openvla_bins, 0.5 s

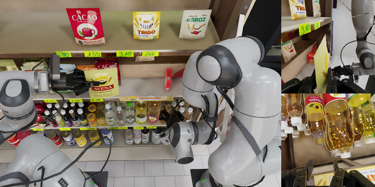R 156 84 1107, -10 -57 82, -98 -7 -17, 45. L -186 -51 817, 94 -3 34, 25 75 -61, 22. Camera 872, 0 -61 -80

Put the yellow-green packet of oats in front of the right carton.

134 141 143 144 142 121 127 167 130 158 130 129 127 1
